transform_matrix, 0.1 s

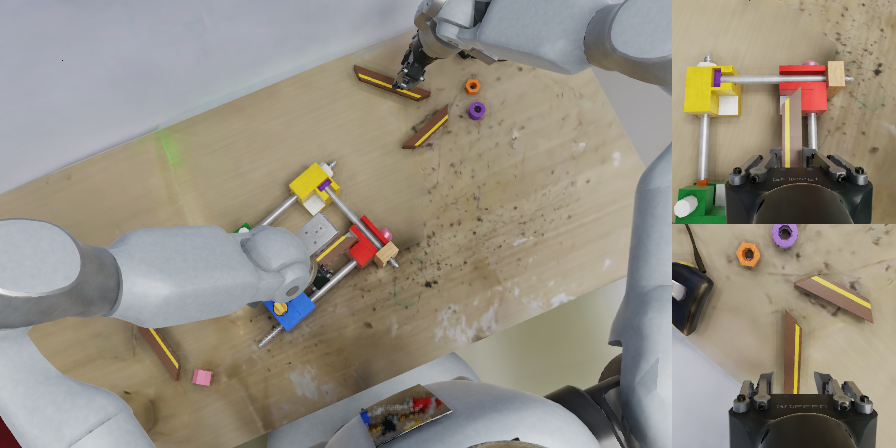R 590 -293 74, 19 18 -96, -70 71 0, 48. L 330 -13 78, 8 -25 -97, -96 -29 0, 24. Camera 145 41 1239, 20 -9 -98, -42 -91 0
right matrix: -0.689 -0.699 0.191 0.590 -0.675 0.715 0.180 -0.293 -0.262 -0.004 -0.965 0.074; gripper: 0.048
left matrix: 0.278 -0.958 0.075 0.330 -0.924 -0.288 -0.251 -0.013 0.262 0.000 -0.965 0.078; gripper: 0.024

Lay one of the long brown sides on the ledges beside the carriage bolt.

right matrix: -0.689 -0.700 0.191 0.590 -0.676 0.714 0.181 -0.293 -0.263 -0.005 -0.965 0.074; gripper: 0.050
left matrix: 0.274 -0.958 0.078 0.331 -0.925 -0.285 -0.250 -0.013 0.262 -0.004 -0.965 0.075; gripper: 0.000
